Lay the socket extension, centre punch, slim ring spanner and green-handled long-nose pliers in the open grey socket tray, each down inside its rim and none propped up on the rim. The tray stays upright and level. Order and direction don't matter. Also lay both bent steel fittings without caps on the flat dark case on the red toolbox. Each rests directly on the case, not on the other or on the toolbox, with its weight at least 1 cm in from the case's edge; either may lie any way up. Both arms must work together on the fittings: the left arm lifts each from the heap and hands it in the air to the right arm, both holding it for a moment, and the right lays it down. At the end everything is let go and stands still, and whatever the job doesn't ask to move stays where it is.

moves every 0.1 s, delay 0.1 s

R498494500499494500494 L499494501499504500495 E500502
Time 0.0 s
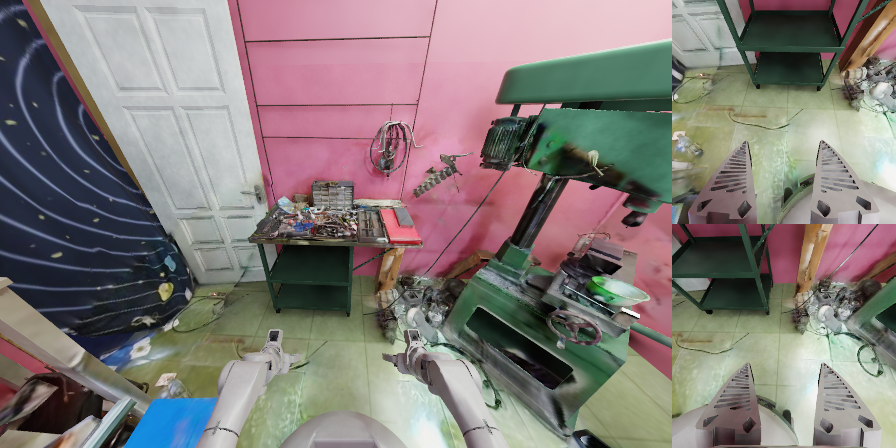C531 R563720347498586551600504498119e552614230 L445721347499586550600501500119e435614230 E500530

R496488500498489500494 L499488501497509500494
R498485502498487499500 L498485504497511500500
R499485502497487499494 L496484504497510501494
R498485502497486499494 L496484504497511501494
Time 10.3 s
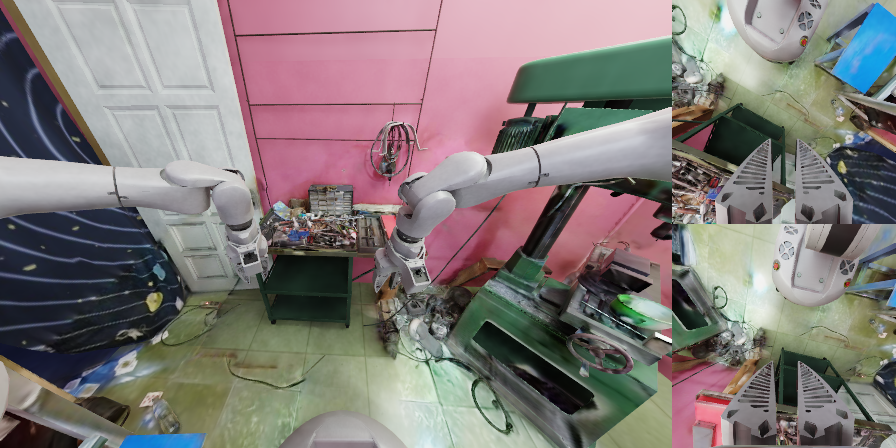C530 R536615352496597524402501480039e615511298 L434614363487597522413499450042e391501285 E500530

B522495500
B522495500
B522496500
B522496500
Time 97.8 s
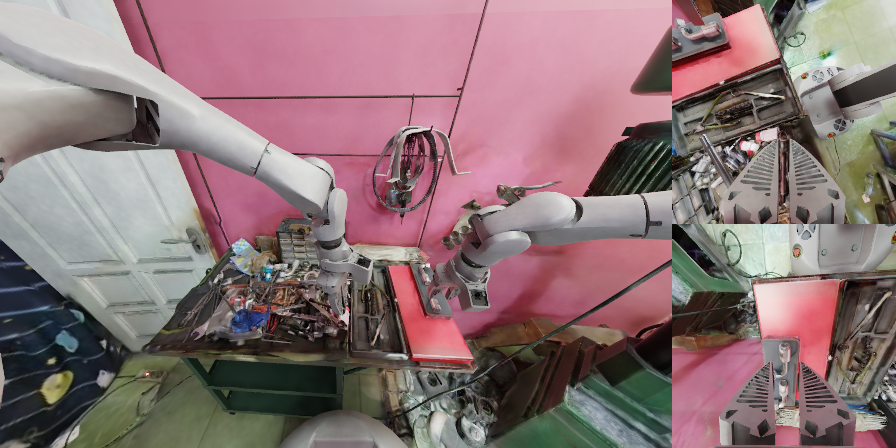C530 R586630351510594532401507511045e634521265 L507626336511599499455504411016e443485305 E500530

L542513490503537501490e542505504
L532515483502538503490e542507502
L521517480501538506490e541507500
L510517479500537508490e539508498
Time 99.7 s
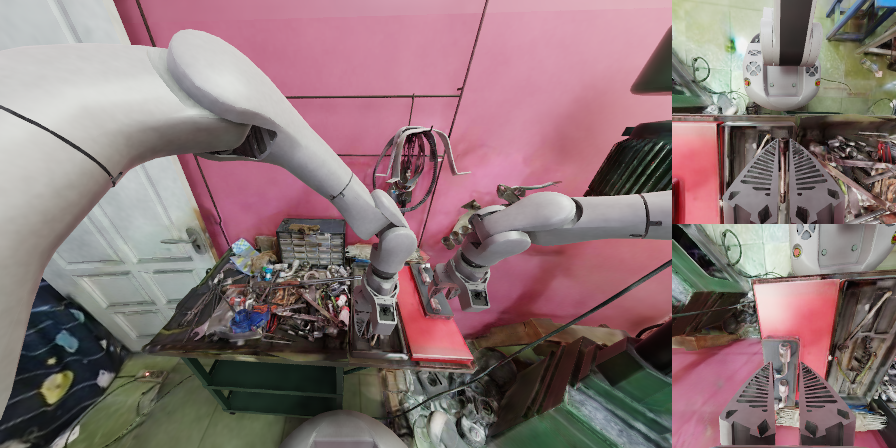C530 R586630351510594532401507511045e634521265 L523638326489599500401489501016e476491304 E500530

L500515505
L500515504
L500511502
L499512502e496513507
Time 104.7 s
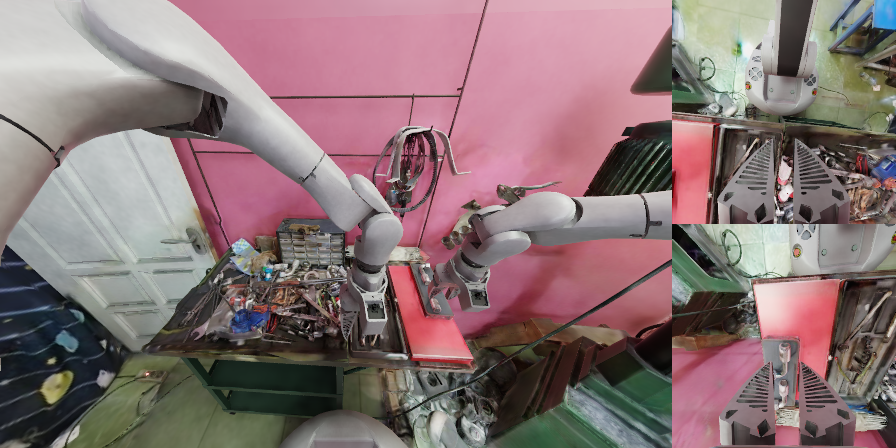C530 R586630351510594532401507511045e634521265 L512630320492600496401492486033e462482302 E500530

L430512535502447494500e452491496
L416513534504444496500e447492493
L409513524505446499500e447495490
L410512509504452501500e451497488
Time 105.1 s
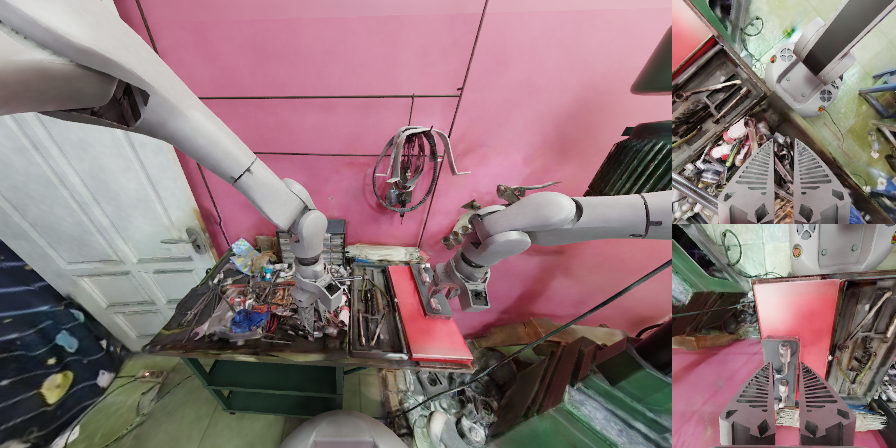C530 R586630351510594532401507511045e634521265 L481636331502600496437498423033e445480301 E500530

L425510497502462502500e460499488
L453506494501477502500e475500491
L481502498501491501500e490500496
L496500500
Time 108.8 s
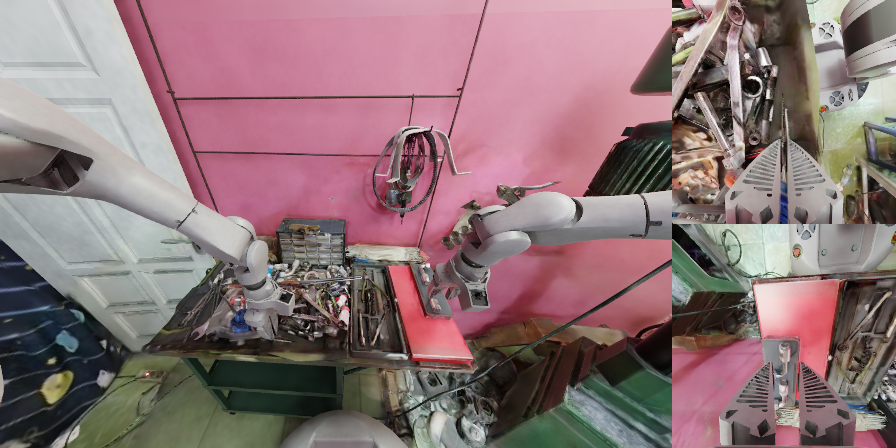C530 R586630351510594532401507511045e634521265 L449657333501600499481499402008e420496303 E500530

L504495501
L507490500
L510487498
L510487498
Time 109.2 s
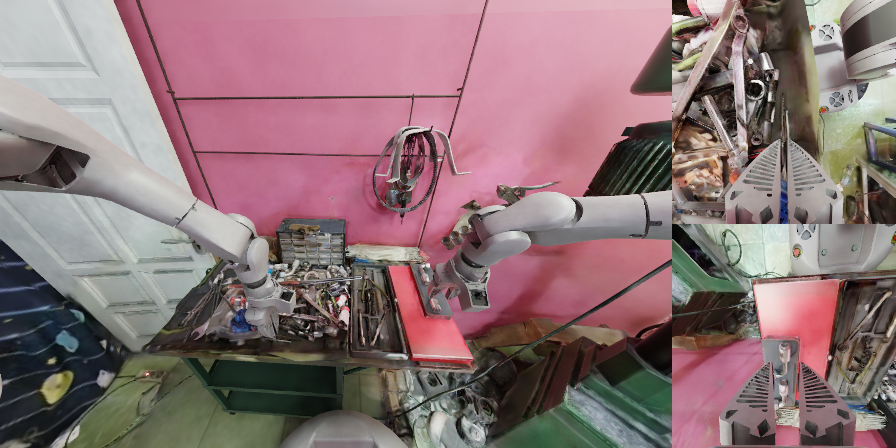C530 R586630351510594532401507511045e634521265 L450654333501600499481500402008e420495303 E500530

L511487498
L511487497
L510487497e498495496
L508490498e497497497
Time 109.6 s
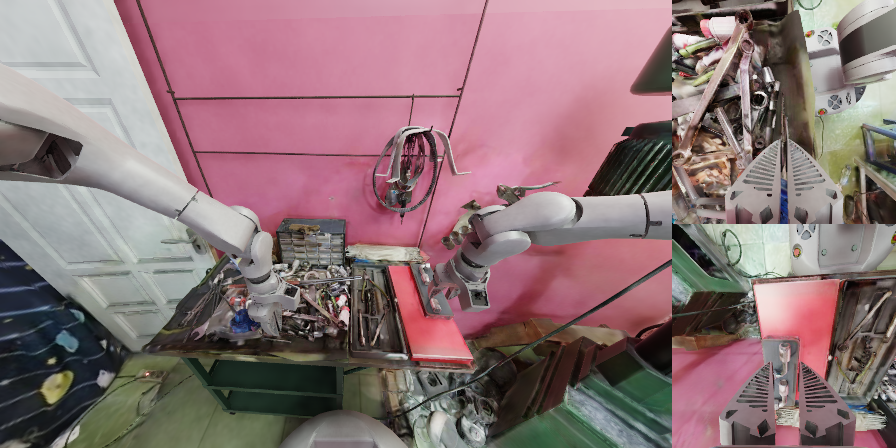C530 R586630351510594532401507511045e634521265 L454649332501600499481500402008e421492301 E500530

L505490498
L505488497
L506485497
L506485497
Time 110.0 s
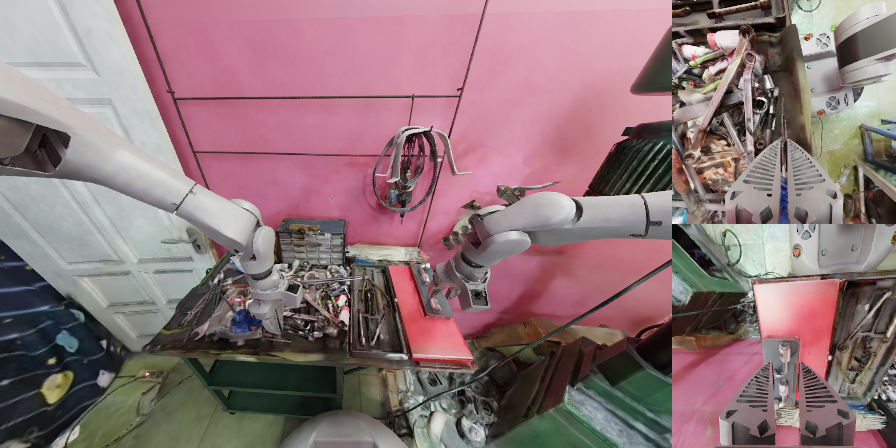C530 R586630351510594532401507511045e634521265 L455645331501600499481499402008e420489300 E500530

L506485497
L506485497
L506484497
L505487498
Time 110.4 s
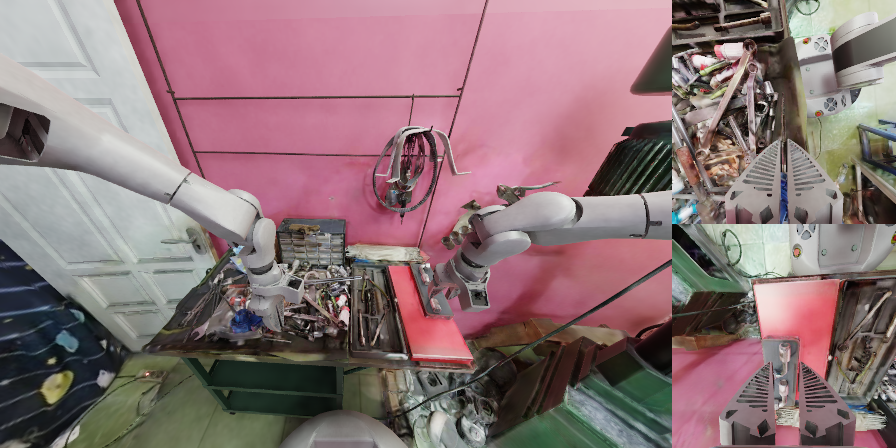C530 R586630351510594532401507511045e634521265 L457640330501600499481499402008e420486297 E500530

L505487498
L505486497
L505484496
L505484497
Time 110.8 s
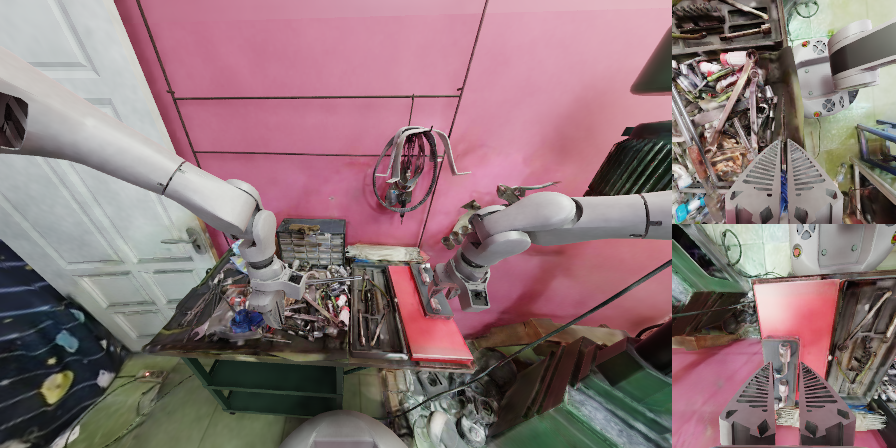C530 R586630351510594532401507511045e634521265 L458634329501600499481499402008e420482295 E500530

L505484497
L505485497
L505485497
L505487498
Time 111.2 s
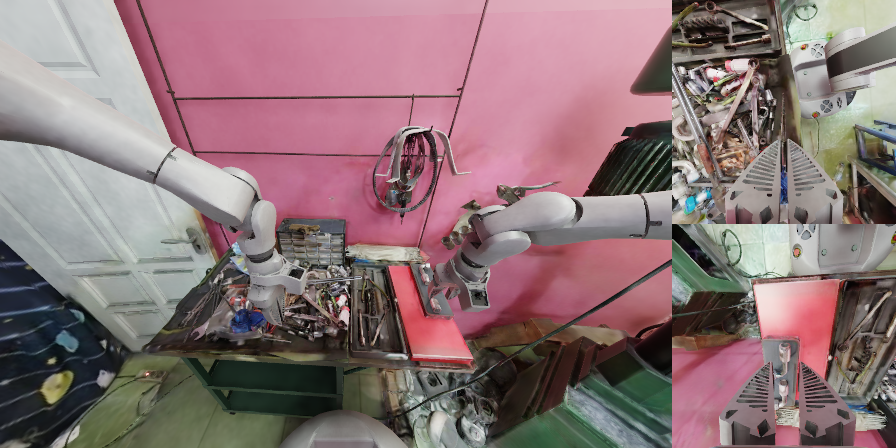C530 R586630351510594532401507511045e634521265 L460629328501600499481499402008e419479292 E500530

L504492499
L502497499
L501499498
L501500498
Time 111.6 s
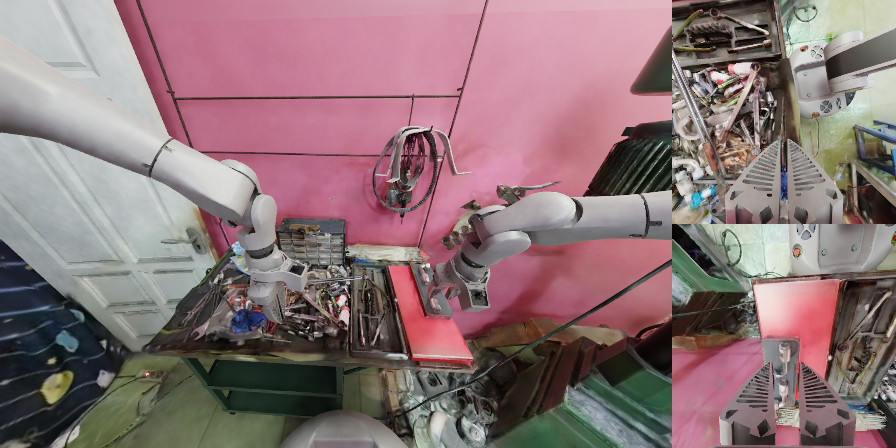C530 R586630351510594532401507511045e634521265 L461626328501600500481500402008e420477290 E500530

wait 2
L504500502500501500493e502500502
L512501512501505499493e507502506
L524502525503510497493e513505513
L537503535503515496493e519508518
L547505538503520496493e526512524
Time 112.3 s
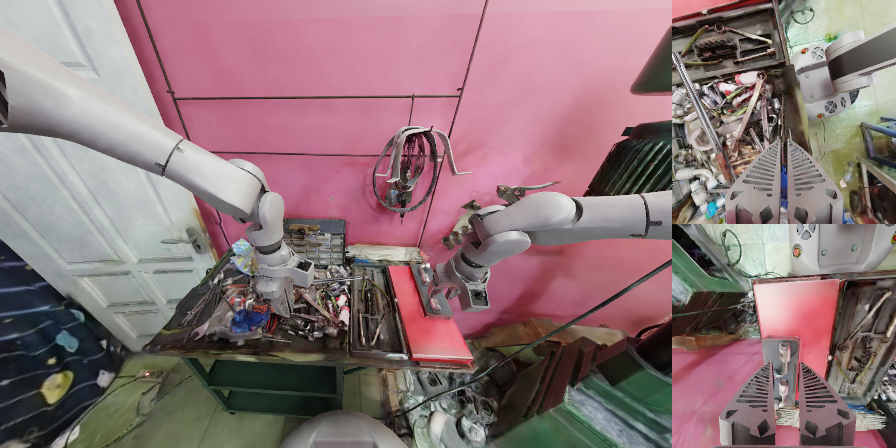C530 R586630351510594532401507511045e634521265 L468626334504600502472503404008e423479293 E500530

L555508536503525496493e531516527
L562510530502529496493e535521528
L565512523501533497493e538526528
L565515514500535499493e540530528
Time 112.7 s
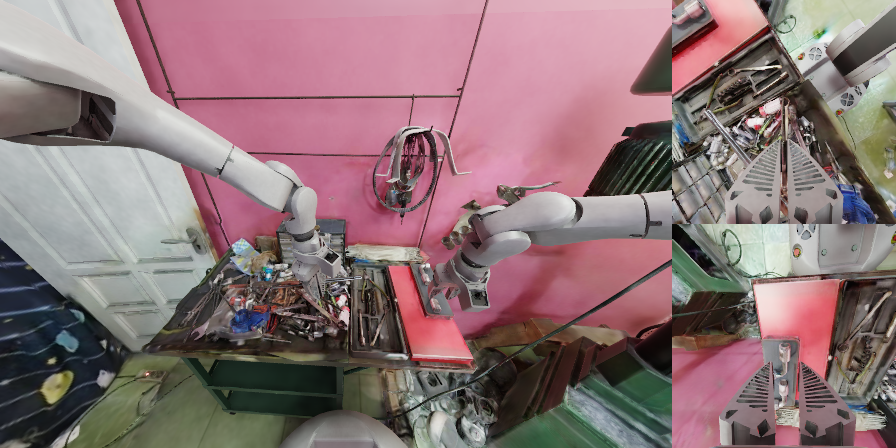C530 R586630351510594532401507511045e634521265 L491627350510599504439510421008e435485302 E500530

L561518505499536501493e541534525
L555521498499535503493e541536522
L548523493500533504493e540537517
L540523491500531504493e537536513
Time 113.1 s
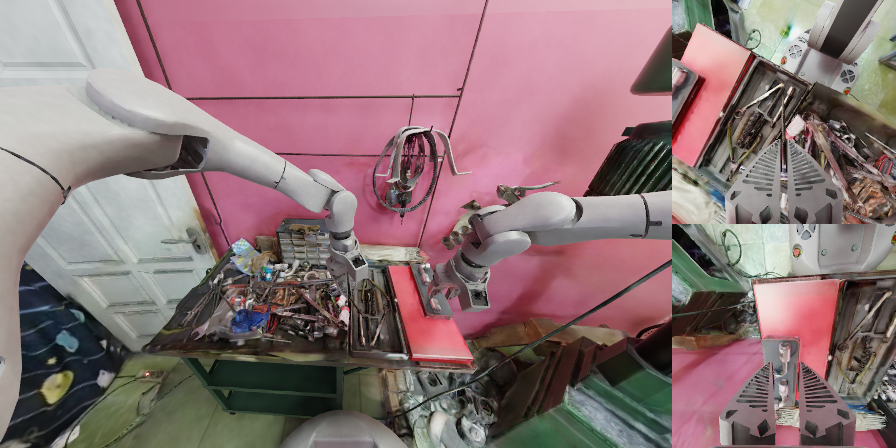C530 R586630351510594532401507511045e634521265 L514632354509600501409509459008e450496311 E500530

L532521490500528505493e534534509
L525519491500524505493e530531506
L519517492500519505493e525526503
L512513494500514504493e518520502
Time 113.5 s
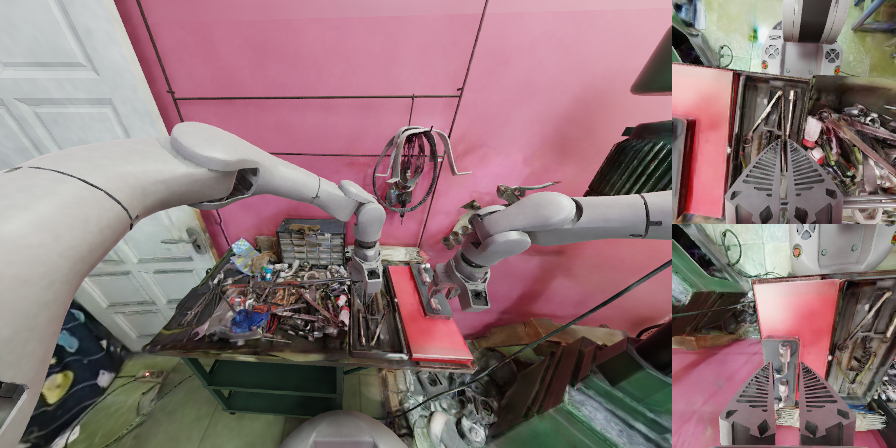C530 R586630351510594532401507511045e634521265 L526639352502600500400502494008e462508314 E500530

L508509495500508502493e511512501
L504505497500503501493e504505500
L502502500
L501501501
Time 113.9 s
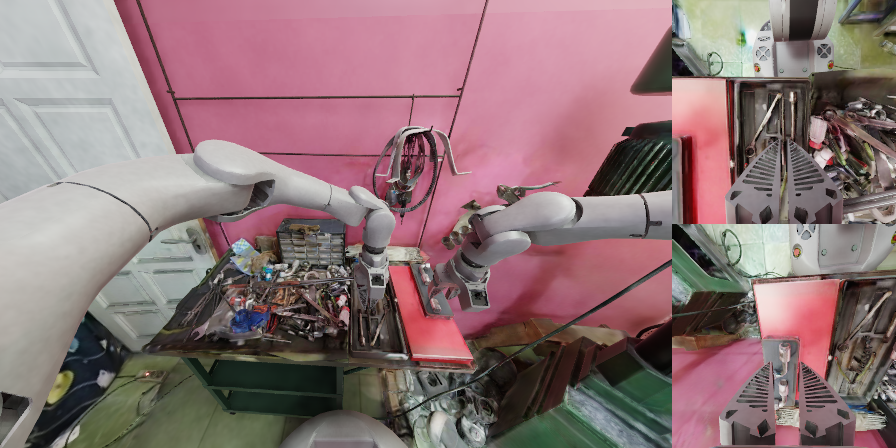C530 R586630351510594532401507511045e634521265 L529641350499600500400499504008e466512315 E500530

hold
hold
hold
L501506502
L501511505
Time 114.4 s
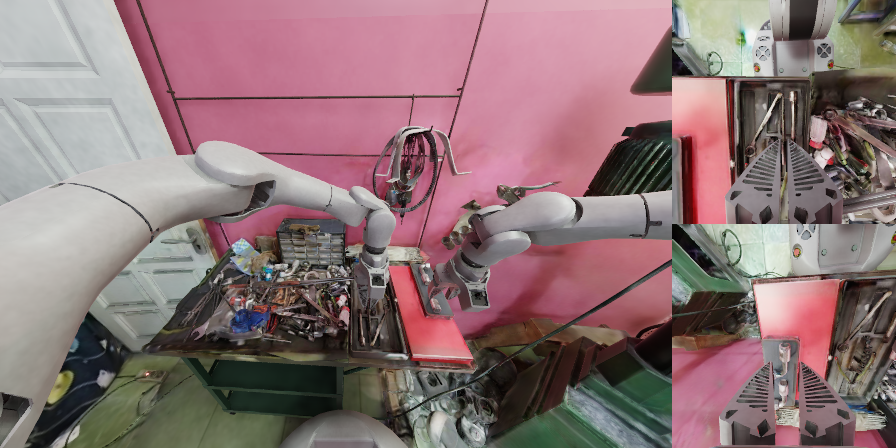C530 R586630351510594532401507511045e634521265 L529642351499600500400499504008e466513315 E500530

L501514505
L500513503
L500513501e512503497
L500514501e513502497
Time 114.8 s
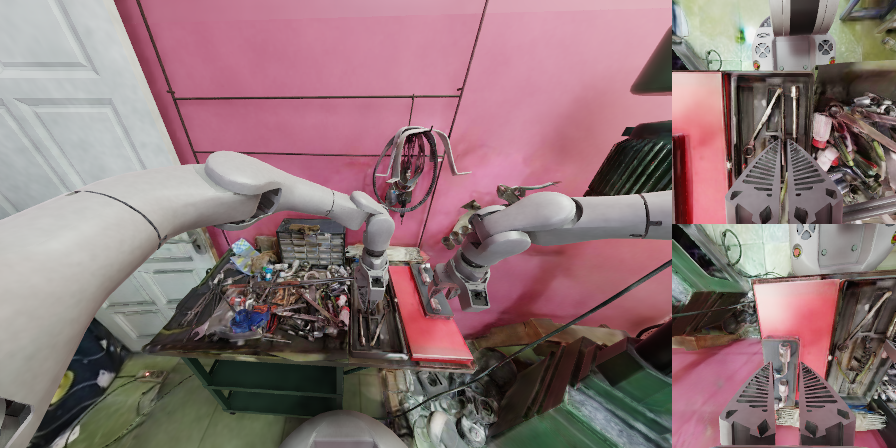C530 R586630351510594532401507511045e634521265 L529646352499600500400499504008e469516315 E500530

L502510502
L501511500
L499513499
L499513500
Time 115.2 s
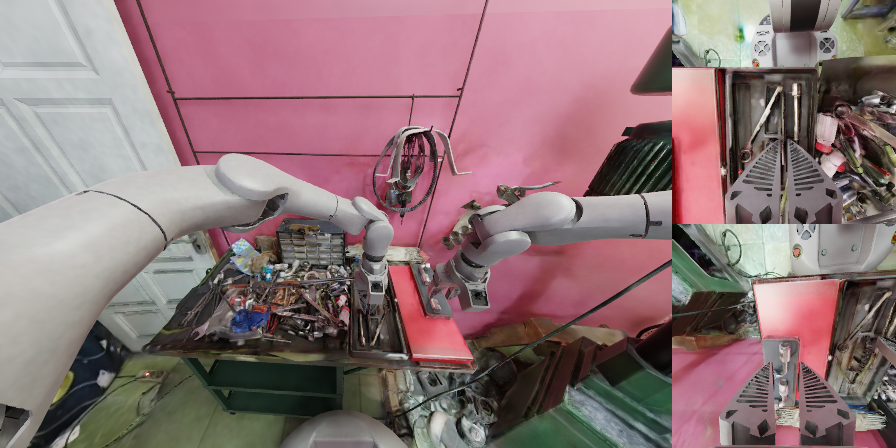C530 R586630351510594532401507511045e634521265 L530651353499600500400499504008e472518314 E500530

L499508500
L499504499
L499501500500500500514
L499501500500500500509
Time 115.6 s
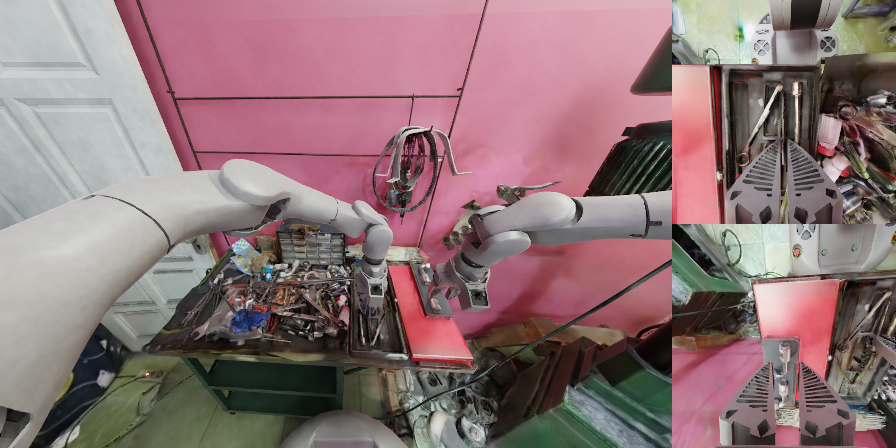C530 R586630351510594532401507511045e634521265 L530653353499600500400499504008e472519314 E500530

L499501500500500500507
hold
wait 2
L499495500
L499488501
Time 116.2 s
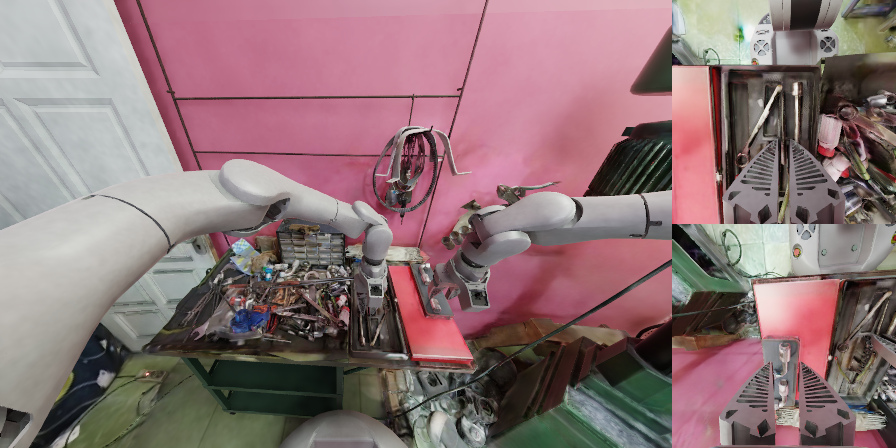C530 R586630351510594532401507511045e634521265 L530653352499600500400499504016e472519314 E500530

L500484501
L502483500e502486497
L502488500e504489497
L502487500500501500529
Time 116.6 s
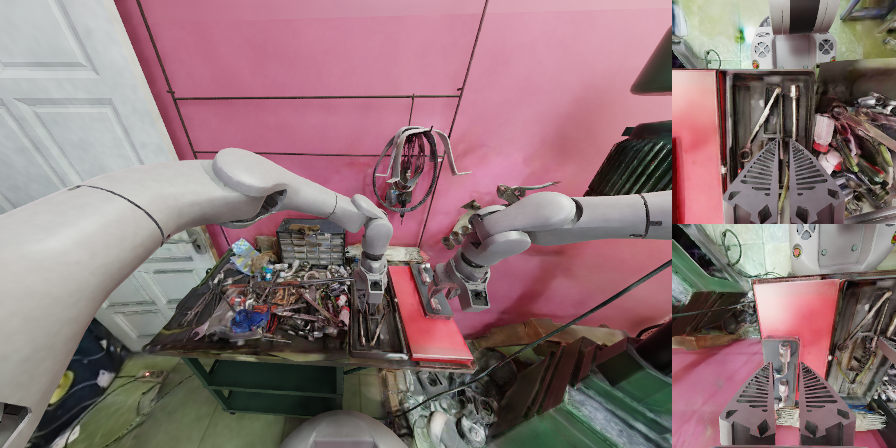C530 R586630351510594532401507511045e634521265 L529648353499600500400499504016e471515314 E500530

L502486496500501500529
L501484495500500500517
L501483497
L501483497
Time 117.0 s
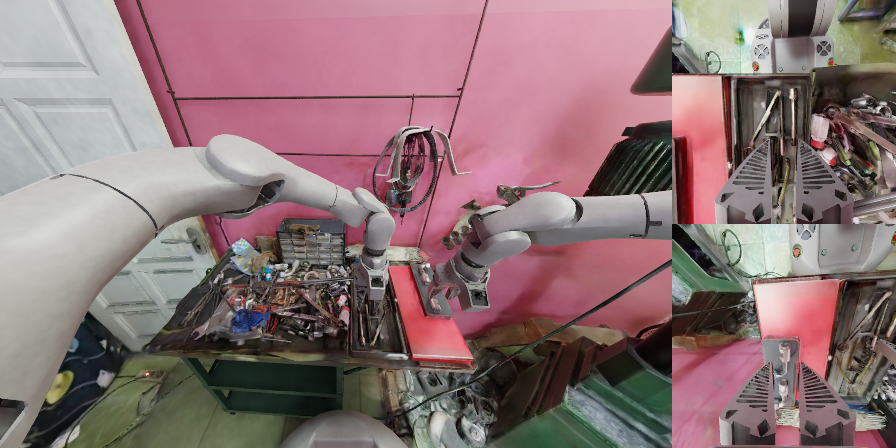C530 R586630351510594532401507511045e634521265 L529643351499600500400499505044e471511313 E500530

L502488498
L502488498e503488496
L501486497e503485495
L501483497
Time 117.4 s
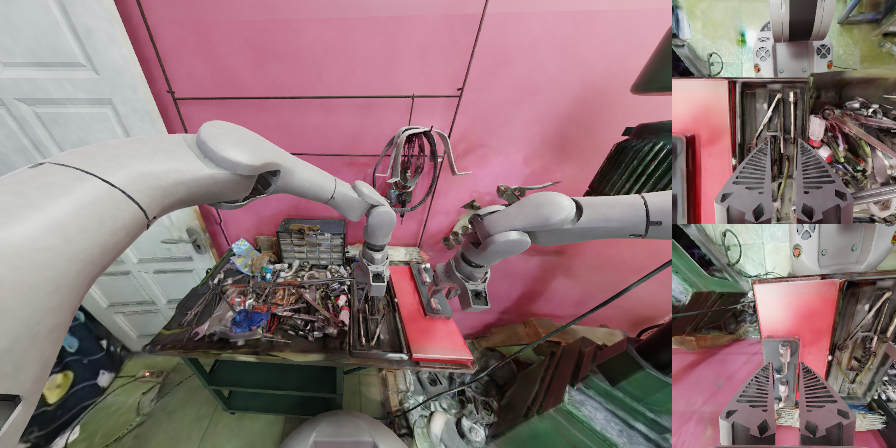C530 R586630351510594532401507511045e634521265 L529638350499600500400499504045e470507312 E500530

L502484496
L501484496
L502488498
L501494499
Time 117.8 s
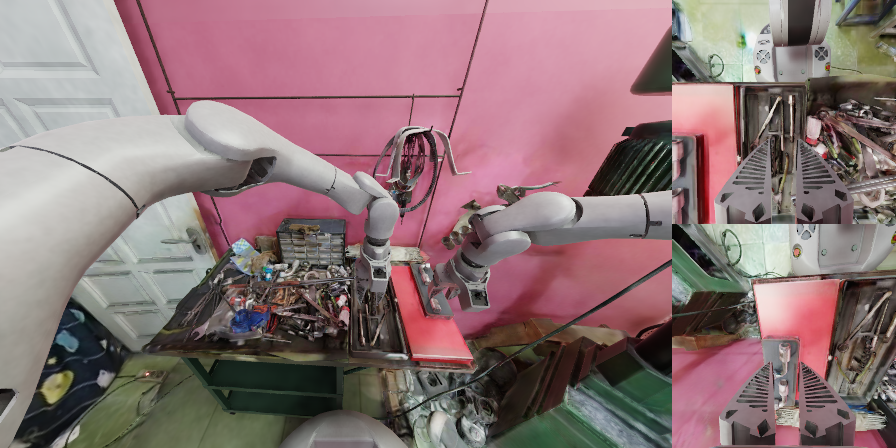C530 R586630351510594532401507511045e634521265 L529633349499600500400499505045e470502311 E500530

L501497499
L502498499e504497498
L502498499e504497498
L502498500
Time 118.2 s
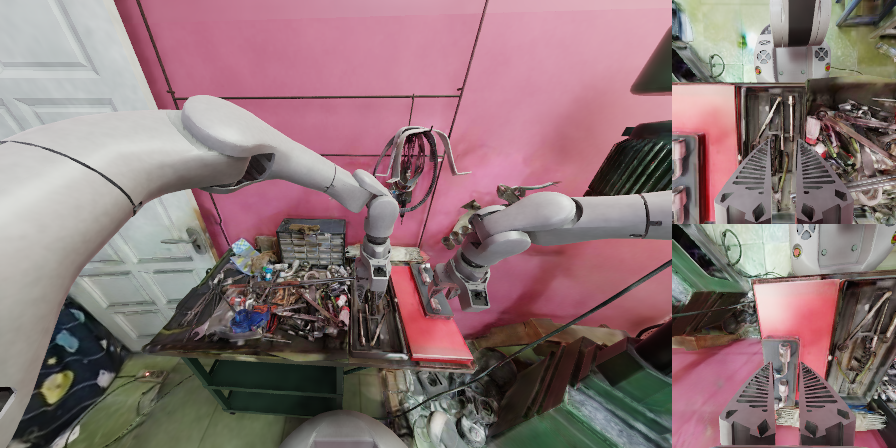C530 R586630351510594532401507511045e634521265 L529632349499600500400499504045e470501311 E500530

hold
hold
hold
hold
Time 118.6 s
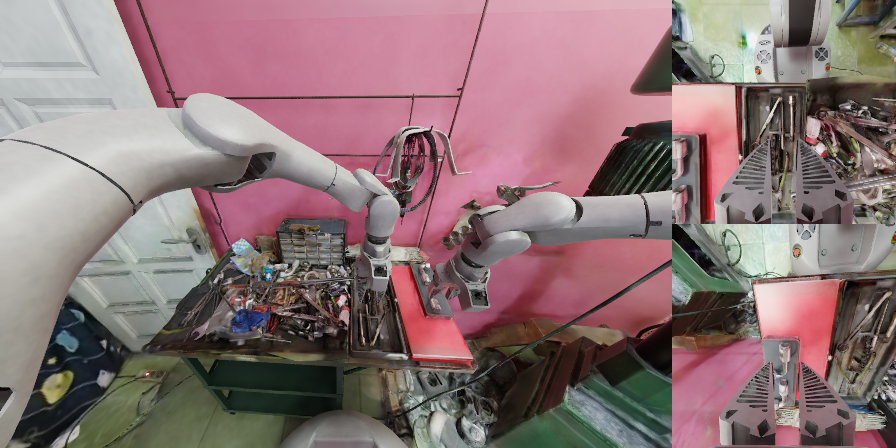C530 R586630351510594532401507511045e634521265 L529632349499600500400499504045e470501310 E500530

hold
hold
hold
hold
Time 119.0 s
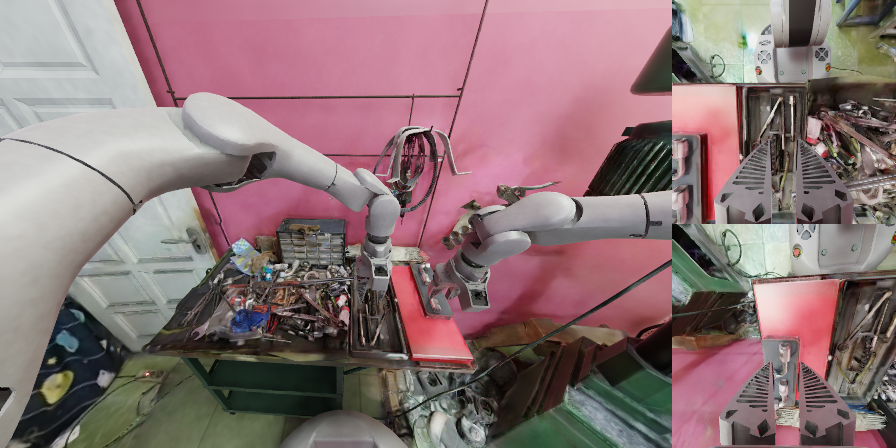C530 R586630351510594532401507511045e634521265 L530632349499600500400499504045e470501310 E500530

hold
hold
hold
hold
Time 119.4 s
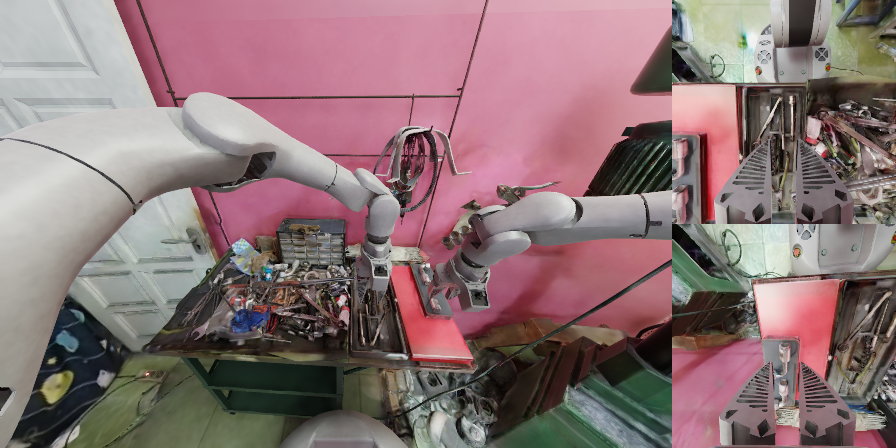C530 R586630351510594532401507511045e634521265 L529632349499600500400499504045e470501310 E500530

hold
hold
hold
hold
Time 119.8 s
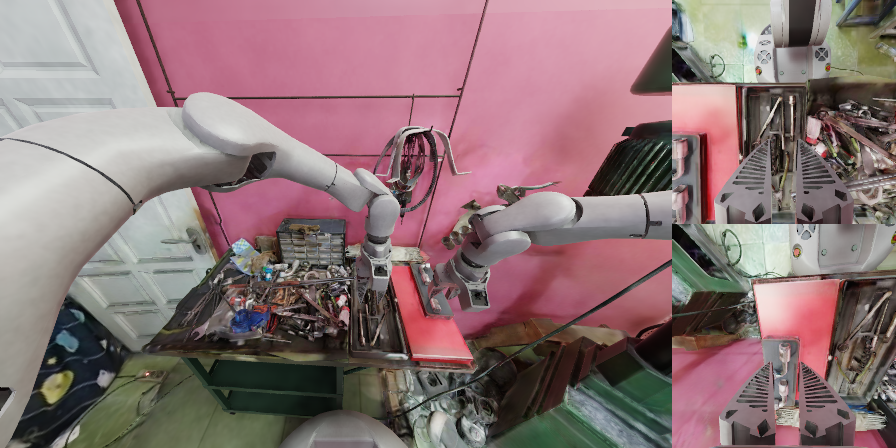C530 R586630351510594532401507511045e634521265 L529632349499600500400499504045e470501310 E500530

done
